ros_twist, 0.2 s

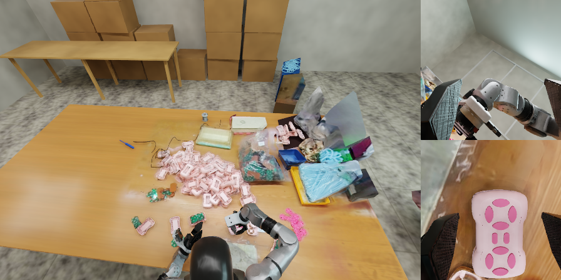R 259 -111 49, -7 40 -92, 97 25 3, 65. L 224 52 178, 52 -61 59, -75 0 66, 65. Camera -63 -5 1036, 69 -2 -72, -6 -100 -3

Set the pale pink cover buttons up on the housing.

right_twist: {linear: {x: 0.005, y: -0.013, z: 0.057}, angular: {x: 0.00, y: 0.00, z: 0.00}}
right_gripper: {position: 0.066}
left_twist: {linear: {x: 0.000, y: 0.000, z: 0.000}, angular: {x: 0.00, y: 0.00, z: 0.00}}
left_gripper: {position: 0.066}
